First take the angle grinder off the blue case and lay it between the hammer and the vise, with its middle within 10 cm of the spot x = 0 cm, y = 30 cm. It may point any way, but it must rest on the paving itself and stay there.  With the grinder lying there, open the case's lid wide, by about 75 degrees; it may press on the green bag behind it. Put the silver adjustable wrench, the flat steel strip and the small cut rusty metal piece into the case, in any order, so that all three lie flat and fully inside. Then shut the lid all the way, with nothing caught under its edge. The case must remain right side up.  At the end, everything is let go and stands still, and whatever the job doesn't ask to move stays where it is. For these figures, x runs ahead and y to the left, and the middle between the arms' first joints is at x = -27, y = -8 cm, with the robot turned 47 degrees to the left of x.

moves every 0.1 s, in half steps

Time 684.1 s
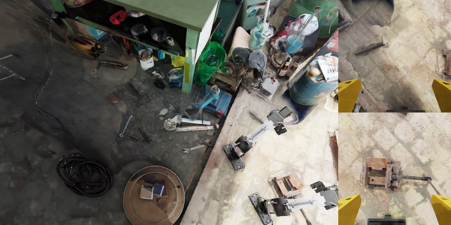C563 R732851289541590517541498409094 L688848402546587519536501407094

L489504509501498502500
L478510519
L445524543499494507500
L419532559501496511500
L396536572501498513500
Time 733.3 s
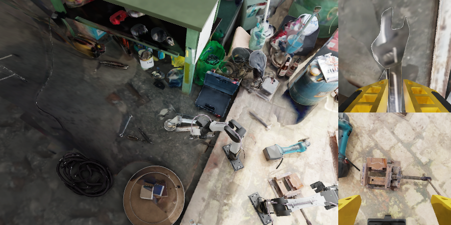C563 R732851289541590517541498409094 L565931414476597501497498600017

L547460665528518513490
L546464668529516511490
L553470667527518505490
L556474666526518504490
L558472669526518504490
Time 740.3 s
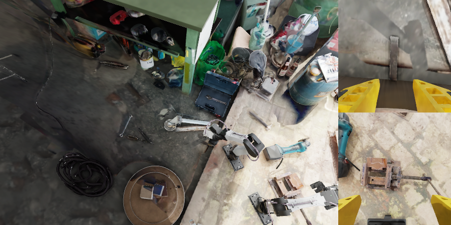C563 R732851289541590517541498409094 L585925401473596512538499593043

L505504482
L502502486
L500502491
L499502494
hold
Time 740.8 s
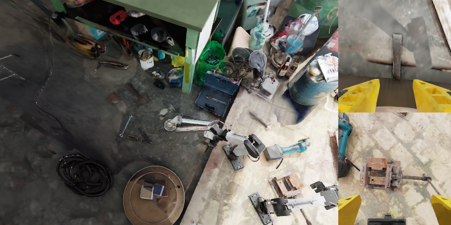C563 R732851289541590517541498409094 L586926399473596511539501592043

hold
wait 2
L495514504
L488528508
L475564513499502498500
L469594514498506496500
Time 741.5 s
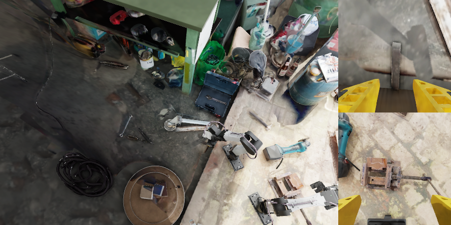C563 R732851289541590517541498409094 L581931402469594513538500593043

L479606507495506494500
L496606502493508490500
L506580499496506491500
L512560497498504490500
L511534499499502494500
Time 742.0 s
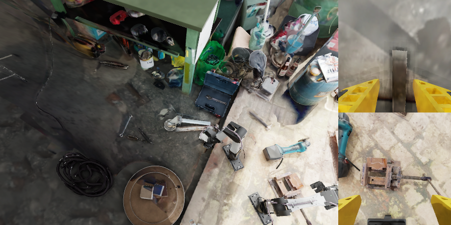C563 R732851289541590517541498409094 L578948402470595510540502592043

L508520503502502495500
L509510505
L507508506502502495500
L509508505502502495500
L507508506
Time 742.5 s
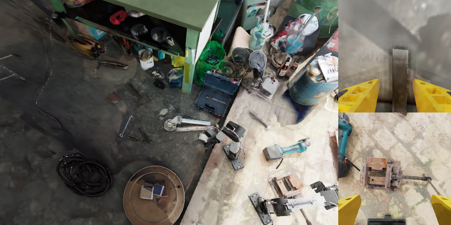C563 R732851289541590517541498409094 L578949401471595510540502592043

L507506506
L503504505
L500502504
hold
hold
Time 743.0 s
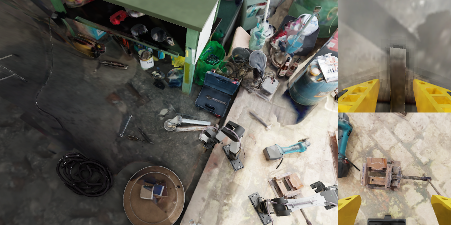C563 R732851289541590517541498409094 L579950402472595511540501592043

hold
L502504504500500500486
L503506505500500500486
L501506502497500499463
L504500498497500499469
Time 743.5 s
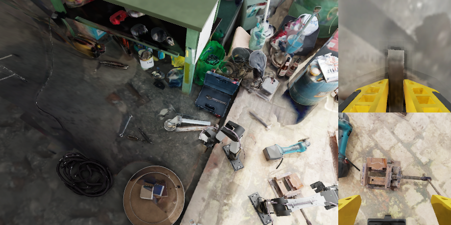C563 R732851289541590517541498409094 L579950403472595513541500591019

L500500500500500500482
L500500500500500500482
L502500499499500498482
L502500499
L502478499
L502456499
L498416505
L495388509504500505490
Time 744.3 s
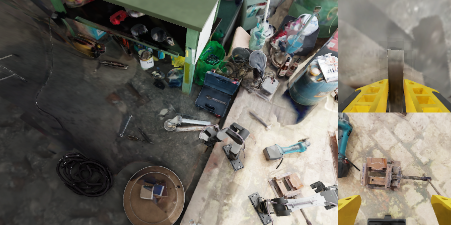C563 R732851289541590517541498409094 L579942402475596511541501591019

L494390531507500506490
L493404552507500506490
L494432593509500505490
L492448622511498506490
L493466648513494505490
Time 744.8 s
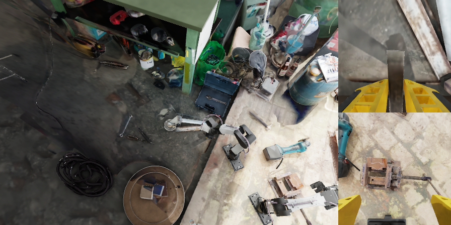C563 R732851289541590517541498409094 L580928417477596515546497589019

L499482650510490502490
L499488652507488501490
L498486653508488503490
L496484654509488505490
L497484656511490504490
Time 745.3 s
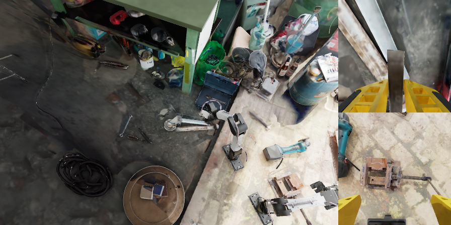C563 R732851289541590517541498409094 L582929450480596519546493588019

L497484656511490504490
L497484657510492502490
L500484658508492503490
L501484660510494502490
L506494651511494504490
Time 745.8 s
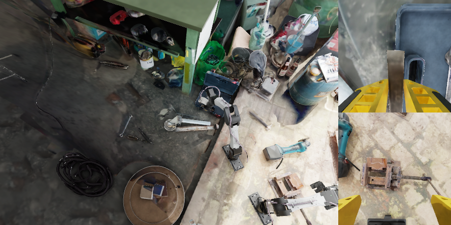C563 R732851289541590517541498409094 L583929483482596522546489588019

L509502643511494504490
L517530618508494503490
L521550598506494504490
L512564565502494504490
L499568547500494504490
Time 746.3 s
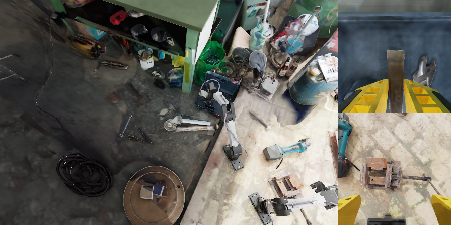C563 R732851289541590517541498409094 L586941504483595525546485588019

L488550527501494506490
L485532520503494505490
L485506516503494507490
L489502509503496507490
L489498505501496506490
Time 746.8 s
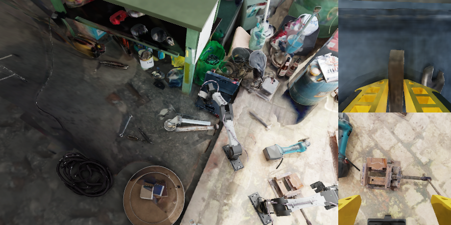C563 R732851289541590517541498409094 L586947507483595525545485588019

L490498502501496506490
L491500500498496505490
L493500499498496505490
L491498500500496504490
L491498500501496506490
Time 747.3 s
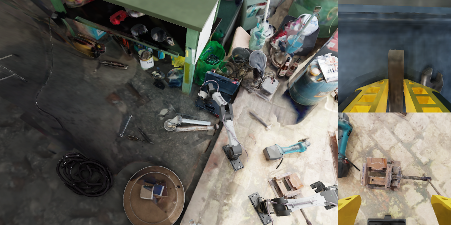C563 R732851289541590517541498409094 L585947507482595525545485588019

L493498499
L496500500
hold
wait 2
L504502498
L504502498
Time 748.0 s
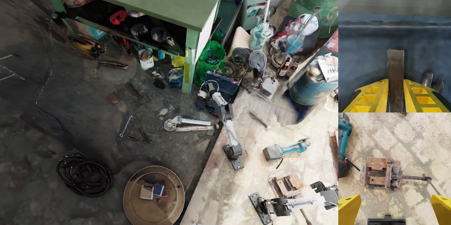C563 R732851289541590517541498409094 L584947508479594525544486589019

hold
hold
hold
hold
L504498498497500499514
L503498497499500498510
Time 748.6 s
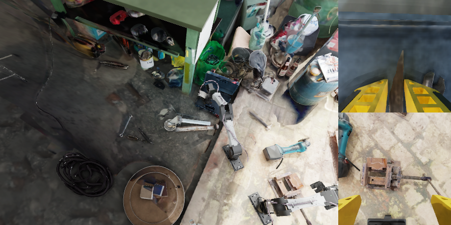C563 R732851289541590517541498409094 L584947507479594525544486589024

L503498501499500498508
hold
hold
L500496504
L503480501
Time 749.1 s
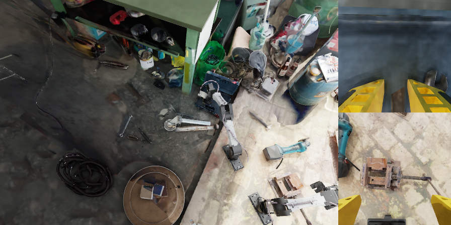C563 R732851289541590517541498409094 L585947506479595524544487589029

L507462497
L506428484
L507394472
L506370455505502502500
L503358444506504504500
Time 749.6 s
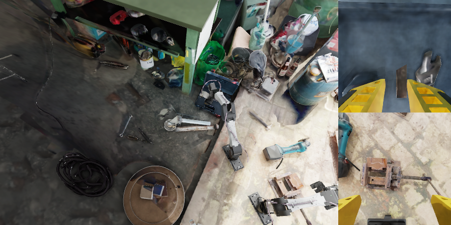C563 R732851289541590517541498409094 L589938500482596521544489589028

L532386421505512506508
L563412412507520506508
L592440398503526507510
L616452398501530506507
L621454398503532505510
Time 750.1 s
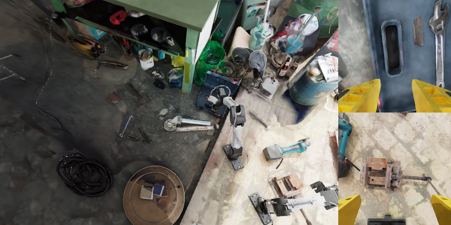C563 R732851289541590517541498409094 L605928478483596522556491582043

L614452399504530505507
L608452400505528506510
L609456402505526506507
L609462402507524506509
L609464402507522506506
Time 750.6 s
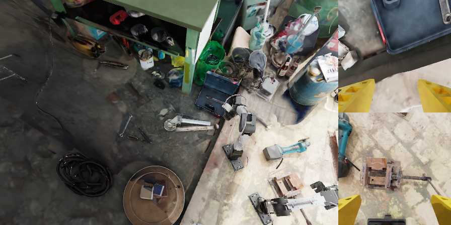C563 R732851289541590517541498409094 L630923455486596522573495568057

L606466401507520506500
L605468399506520504500
L604470395506518504500
L604472395506516504500
L605474397506514504500
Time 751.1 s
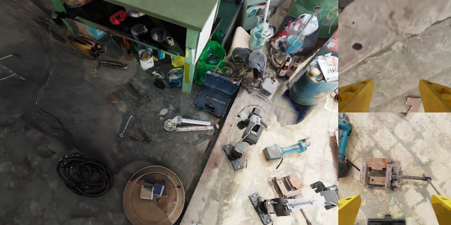C563 R732851289541590517541498409094 L656919432487596524587499550059

L605476397507512501500
L603476398507512501500
L603476398506510499500
L602474411507508497500
L605472426508506494500
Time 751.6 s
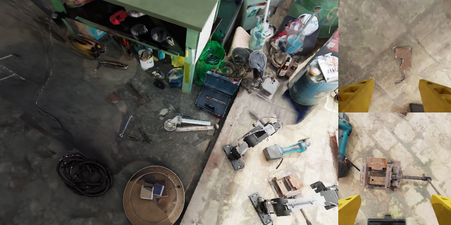C563 R732851289541590517541498409094 L678916408488596526594503534059

L577482447507502497500
L554488464507498497500
L527490487506496495500
L513490500505496496500
L507490506505496496500
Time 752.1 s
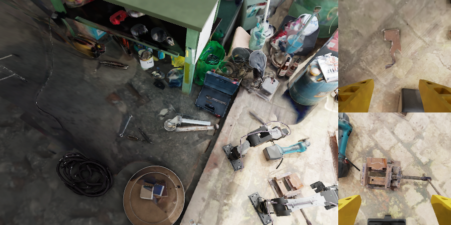C563 R732851289541590517541498409094 L686915401488596527595502532059

L507490506
L507490506
L507490506
L507492506
L506492504
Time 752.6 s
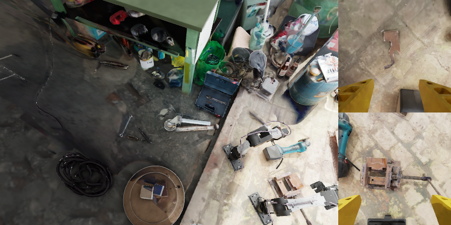C563 R732851289541590517541498409094 L686915402489595528594501533059

L503494503
L503496501
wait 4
L496514506
L492530512
L480570523
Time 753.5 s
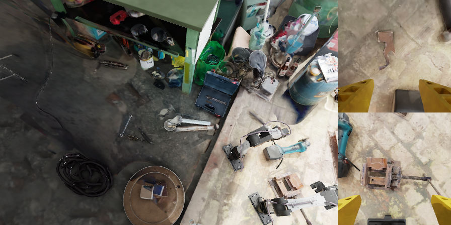C563 R732851289541590517541498409094 L689916403494595530594496533059

L460608532495502509500
L451626527494504516500
L449630513491506519500
L458602499492506517500
L464580494491504515500
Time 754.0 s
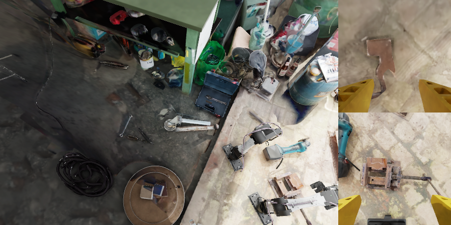C563 R732851289541590517541498409094 L687935409494595531594496533059

L468550493492504512500
L470536492494502511500
L472526491494502511500
L472524493493502510500
L472524493493500510500
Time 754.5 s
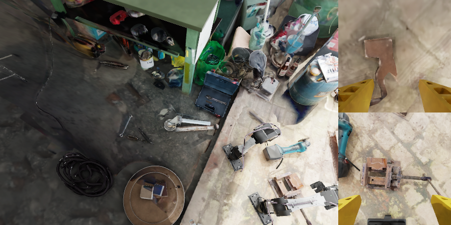C563 R732851289541590517541498409094 L686938409493595531595497532059

L472524493493500510500
L479520492495500509500
L489512494
L495506498
hold
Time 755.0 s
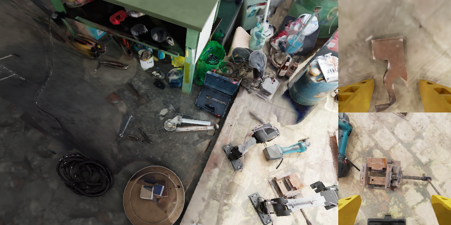C563 R732851289541590517541498409094 L683940408489595529595502532059

hold
hold
hold
L499504498499500498487
L499506498499500498487
L497504499500500500460
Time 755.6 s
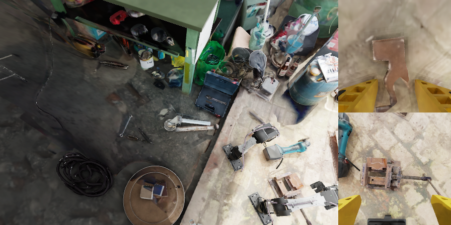C563 R732851289541590517541498409094 L682941408489595529595502531041

L499504498500500500460
L501504497499500498465
L501504497499500498465
L501504497499500498465
L501480497
L501456497
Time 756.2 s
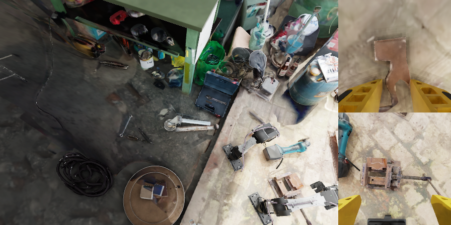C563 R732851289541590517541498409094 L681940408487595528595504531035

L503412501
L518372510502500490490
L522368538508494483490
L511382557511488480490
L469422580510480484490
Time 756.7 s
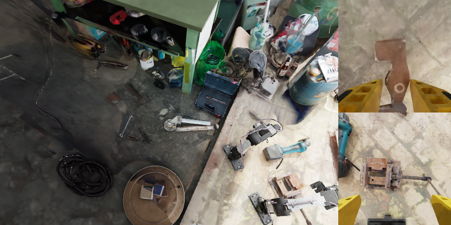C563 R732851289541590517541498409094 L677923411485595526593504537035

L443446597509474485490
L424466616509470487490
L415476622509470487490
L413480628509470487490
L412484629508470490490
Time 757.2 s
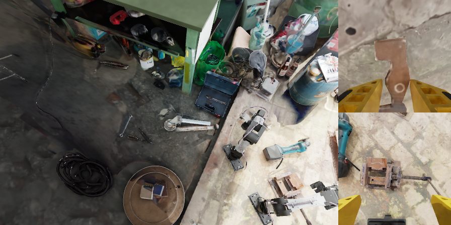C563 R732851289541590517541498409094 L656920434483595525578498562035

L413488632509472491490
L413490632509472491490
L411490633509470491490
L411488638511468491490
L411490638512468492490
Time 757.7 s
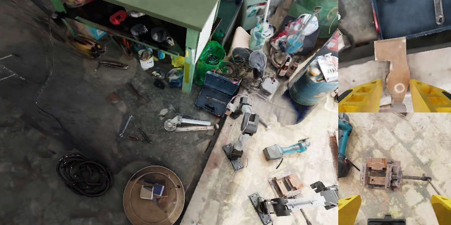C563 R732851289541590517541498409094 L634922460480595523559493581035

L411492638512468492490
L425510625511474495490
L440530613509480496490
L464556598507490497490
L480572595507494497490
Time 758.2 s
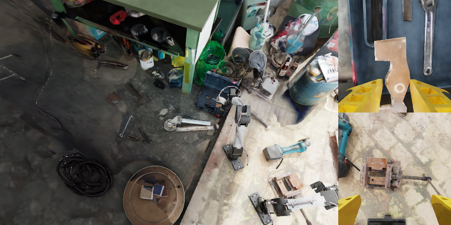C563 R732851289541590517541498409094 L619932483478595522545489589035

L487574577507498497490
L487570563507500497490
L488550545505502497490
L488540536506500499468
L494516525504502498468
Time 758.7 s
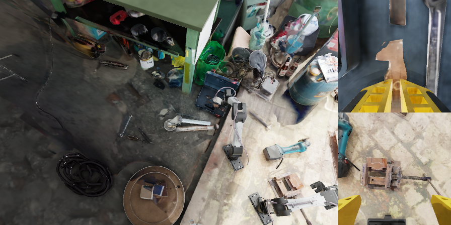C563 R732851289541590517541498409094 L617947491479595524544488589004

L498504519504500498492
L501496517
L502496514
L502496514
L502496514
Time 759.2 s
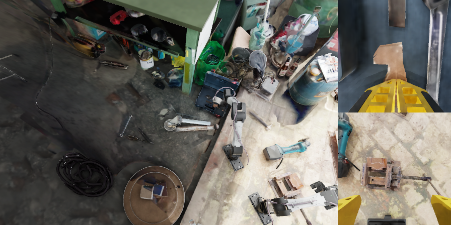C563 R732851289541590517541498409094 L616947492479595524544487589000

L501496513
L502496508
L501496506
L502496504
L501498502
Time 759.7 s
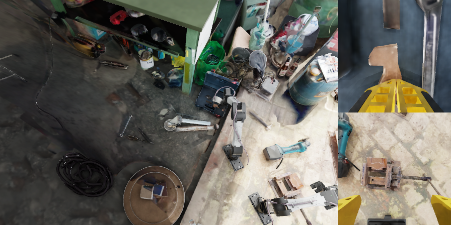C563 R732851289541590517541498409094 L616947493479595525544486589000

L500498500
hold
L503484497500500500514
L507468490500500500507
L509434481500500500510
L509402472500500500505
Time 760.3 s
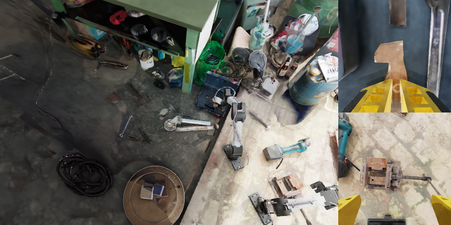C563 R732851289541590517541498409094 L616946490479596521544490589011

L498362472509502496518
L487340477516502492514
L478330495525506478517
L470334512532510465511
L471336524538514454516
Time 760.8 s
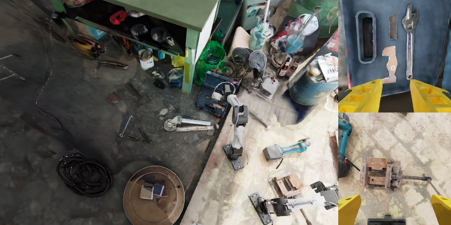C563 R732851289541590517541498409094 L611918489490594533542474587038

L481332535542520448511
L496322548548522447516
L505316555550524446511
L520330559548524451510
L532346565546522457505
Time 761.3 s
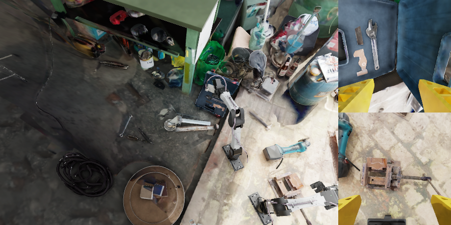C563 R732851289541590517541498409094 L604888501520579558534439571060

L550390571537518465500
L562434577526512470500
L556472565513508476500
L554484550507506481500
L543486526505504487500
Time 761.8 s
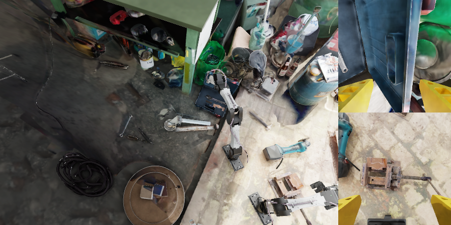C563 R732851289541590517541498409094 L609877514532565569529424558061

L528486509503502492500
L521488502502502495500
L518492501
L518492501
L518492501
